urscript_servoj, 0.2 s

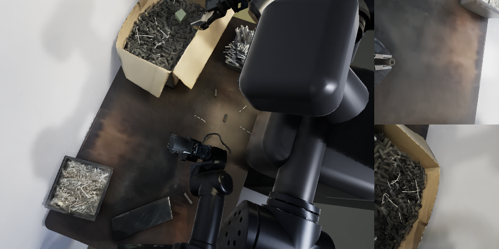R joints 23 -10 -24 -152 15 71 51, 354 -334 267, 78 20 -59, 27 -96 2, 107. L joints -10 39 -83 -111 60 -12 73, 268 79 40, 71 3 -70, 11 -99 7, 9. Camera 162 197 953, 9 -23 -97, -93 -36 0
servoj([0.4009, -0.1688, -0.4195, -2.6612, 0.2544, 1.2371, 0.8872]) # right
rq_move(0) # right
servoj([-0.1770, 0.6885, -1.4507, -1.9441, 1.0536, -0.2016, 1.2707]) # left
rq_move(234) # left

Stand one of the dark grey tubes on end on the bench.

servoj([-0.1301, 0.6459, -1.4834, -1.8141, 0.8474, -0.2994, 1.2399]) # left
rq_move(255) # left
